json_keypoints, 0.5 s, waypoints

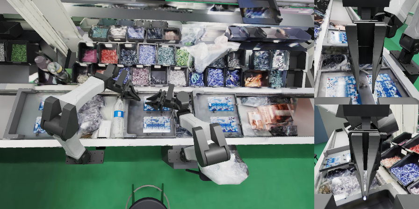R 289 -62 229, 26 96 -6, 95 -27 -18, 24. L 301 -10 227, -30 -93 -21, -95 26 19, 3. Camera 36 -67 956, 31 -6 -95, -1 -100 6
{"right": {"points": [257.5, -177.9, 236.6, 267.9, -56.5, 233.1, 309.2, -68.0, 225.3]}, "left": {"points": [337.4, 101.4, 252.5, 290.4, -7.2, 229.2, 312.0, -13.2, 225.0]}}

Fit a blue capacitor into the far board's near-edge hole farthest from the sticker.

{"right": {"points": [262.0, -151.8, 235.6, 272.0, -30.2, 232.8, 313.4, -41.7, 224.5]}, "left": {"points": [337.4, 101.4, 252.4, 291.8, -7.5, 228.9, 310.7, -12.9, 225.2]}}
